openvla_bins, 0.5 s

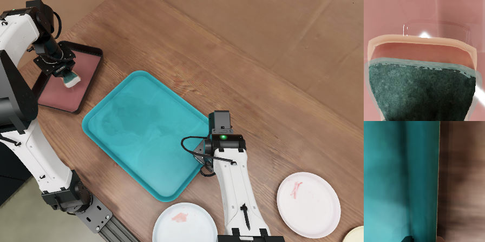R 77 123 749, -12 28 95, 76 65 -10, 11. L -390 -164 789, -13 29 95, 70 -65 30, 29. Camera 761, 0 -36 -93

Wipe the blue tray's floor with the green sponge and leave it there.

128 128 128 128 128 128 0 128 127 127 129 127 128 41
